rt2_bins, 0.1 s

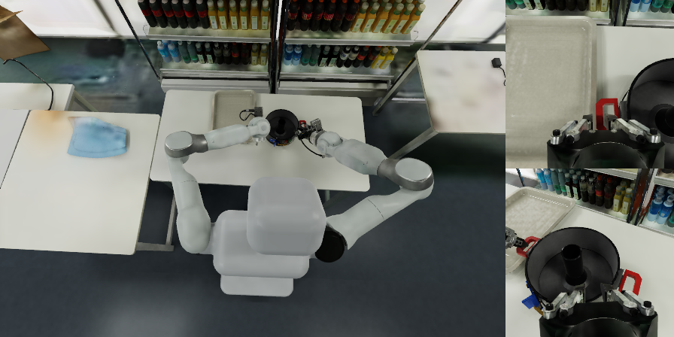R 585 -177 121, 59 36 -73, 50 -87 -3, 25. L 624 30 74, 50 3 -87, 6 -100 0, 20. Camera -42 17 1303, 32 2 -95, 3 -100 -1

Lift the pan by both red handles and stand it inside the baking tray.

0 131 121 124 127 130 115 183 128 128 128 128 128 128 198
